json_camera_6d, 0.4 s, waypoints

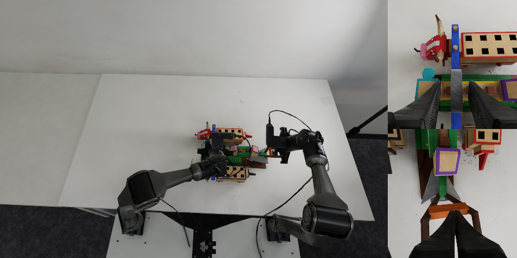R 343 79 904, -15 20 97, 7 -97 21, 0. L 89 77 929, 3 -20 98, 100 5 -2, 33. Camera 996, -1 -48 -88
{"right": {"position": [0.343, 0.079, 0.904], "rotation": [-0.987, -0.098, -0.128, 0.069, -0.974, 0.214], "gripper": 0.000}, "left": {"position": [0.089, 0.077, 0.929], "rotation": [0.048, -0.979, -0.199, 0.998, 0.053, -0.021], "gripper": 0.033}}

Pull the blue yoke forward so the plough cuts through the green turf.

{"right": {"position": [0.343, 0.078, 0.904], "rotation": [-0.987, -0.100, -0.130, 0.070, -0.974, 0.216], "gripper": 0.000}, "left": {"position": [0.091, 0.078, 0.934], "rotation": [0.044, -0.979, -0.197, 0.998, 0.051, -0.029], "gripper": 0.032}}
